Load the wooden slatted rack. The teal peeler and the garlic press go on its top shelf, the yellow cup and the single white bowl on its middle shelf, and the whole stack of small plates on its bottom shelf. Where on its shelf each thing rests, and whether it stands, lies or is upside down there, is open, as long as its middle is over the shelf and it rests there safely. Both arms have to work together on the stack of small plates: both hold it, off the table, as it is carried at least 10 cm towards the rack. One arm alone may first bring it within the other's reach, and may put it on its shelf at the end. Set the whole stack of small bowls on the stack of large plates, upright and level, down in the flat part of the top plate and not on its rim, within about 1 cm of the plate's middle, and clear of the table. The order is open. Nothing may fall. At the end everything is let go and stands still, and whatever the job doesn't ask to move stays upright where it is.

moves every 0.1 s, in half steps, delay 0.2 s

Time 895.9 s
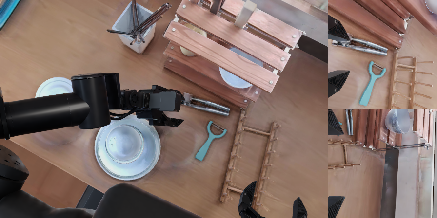C581 R569753248530558576593499464103e518681126 L514797300561579501491508401056e405702274

L525512516504514500500
L519508512504510500500
L517506509503508498500
L515506505502508499500
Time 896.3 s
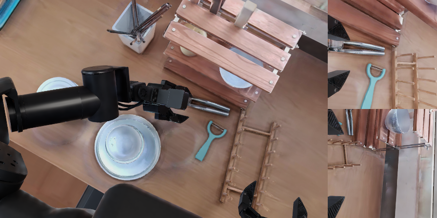C581 R569753248530558576593499464103e518681126 L519800303561579497481511403056e411703278

L513506506503506501500
L513504506503506501500
L514506504502506499500
L512506505502506499500
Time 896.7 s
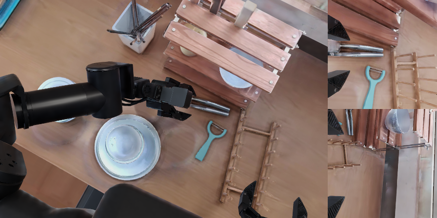C581 R569753248530558576593499464103e518681126 L521801304561579496476513404056e415704279

L508502502
L504500500
hold
hold
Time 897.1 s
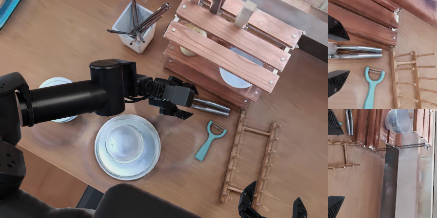C581 R569753248530558576593499464103e518681126 L523802305561579494473514405056e417704280

hold
L511512499
L520524498500498500500
L532538496
L541546495500496500500
L539544496
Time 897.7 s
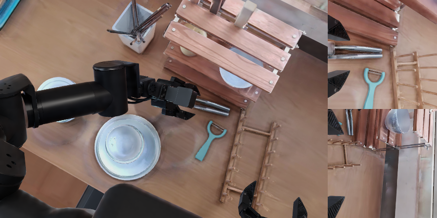C581 R569753248530558576593499464103e518681126 L525806305561579495474514404056e421705279

L535536496
L522524499
L516514500
L507504500500500500460
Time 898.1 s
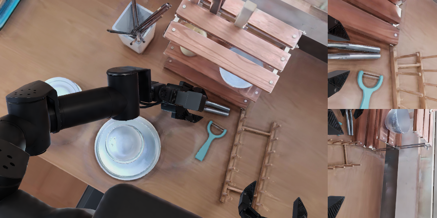C581 R569753248530558576593499464103e518681126 L531814304561579496475514404056e432708277

L503500501500500500460
L500500500500500500460
L500500500500500500466
L500500500500500500466
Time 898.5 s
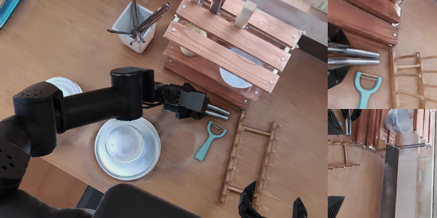C581 R569753248530558576593499464103e518681126 L533815304561579496475514404035e435708277

L500500500500500500466
L498488497
L497476495
L495450487
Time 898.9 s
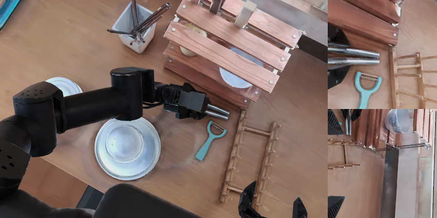C581 R569753248530558576593499464103e518681126 L533815304561579496475514404035e434708277

L489432481
L489434476
L487446477
L493468488
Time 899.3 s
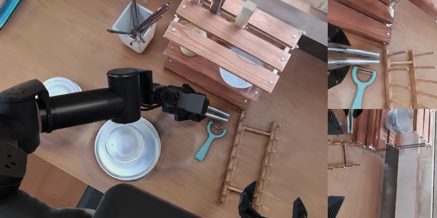C581 R569753248530558576593499464103e518681126 L531805301560580496475514404035e425707278

L499486498
L499496503
L501496502
L502496503
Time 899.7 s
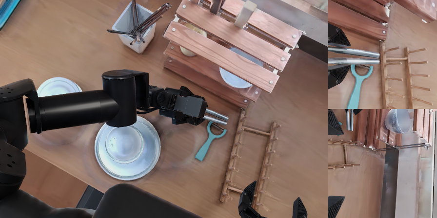C581 R569753248530558576593499464103e518681126 L530800298561579495475514404035e419706278

L502496503
L502496503
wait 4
L493478500
L486456496
L474428494500502500490
L465410490
L461398492502504499490
L462394490
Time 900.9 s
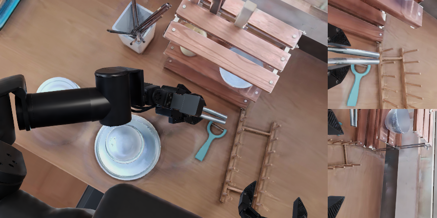C581 R569753248530558576593499464103e518681126 L526789298561579495475513404035e413702279

L462394494
L466394497500504500490
L472394511e467468510
L478394526e477472513
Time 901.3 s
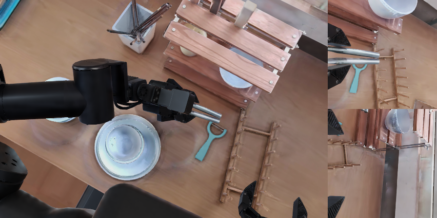C581 R569753248530558576593499464103e518681126 L519768296561579494473513405035e401695283

L487392537503502498490
L491394540
L494390550504502500490
L496388549
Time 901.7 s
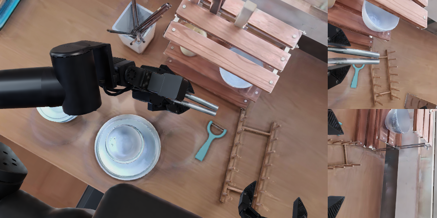C581 R569753248530558576593499464103e518681126 L515749299561579492471512405035e397689286

L504404560503502498490
L515422570
L525458576
L536482574502500499490
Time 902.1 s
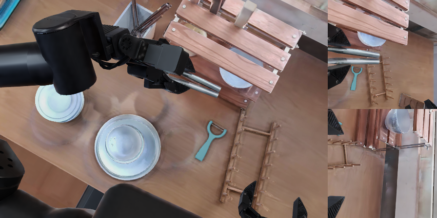C581 R569753248530558576593499464103e518681126 L515727309560579491469513406035e398682294

L537496564
L533504557500502500490
L528512549
L523516540e532512507
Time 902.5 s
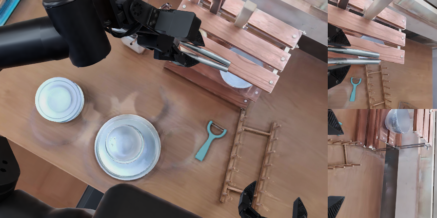C581 R569753248530558576593499464103e518681126 L520724322561579491468513406035e405680299

L518514531e527512503
L516510521
L510512517
L509514511
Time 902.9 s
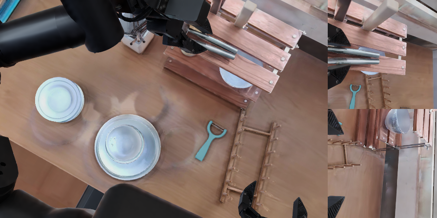C581 R569753248530558576593499464103e518681126 L524726330561579490468514406035e411682301

L507516508
L506514506
L504512507
L505512509
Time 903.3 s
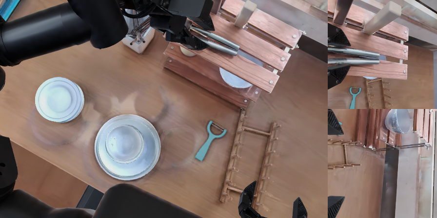C581 R569753248530558576593499464103e518681126 L526728332561579490468514406035e413682301

L505514509
L503510505
L501504502
hold
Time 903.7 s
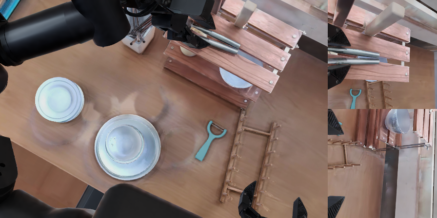C581 R569753248530558576593499464103e518681126 L527730334561579490468514406035e414683301

hold
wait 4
R483514507498502501460 L500502500500500500520
R467530514497504502460 L500502500500500500520
R451540523498504504460e522522510 L494492501500500500518
